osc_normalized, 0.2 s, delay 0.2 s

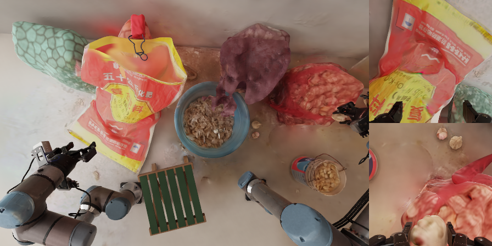R 470 -694 361, 7 -12 -99, 85 53 0, 52. L 374 486 438, 48 -1 -88, 2 100 0, 87. Camera 420 72 1095, 5 -2 -100, -2 -100 1

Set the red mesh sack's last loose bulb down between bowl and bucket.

[-0.097, 0.139, -0.003, 0.001, -0.001, 0.012, 0.74, 0.000, 0.000, 0.000, 0.000, 0.000, 0.000, -0.99]
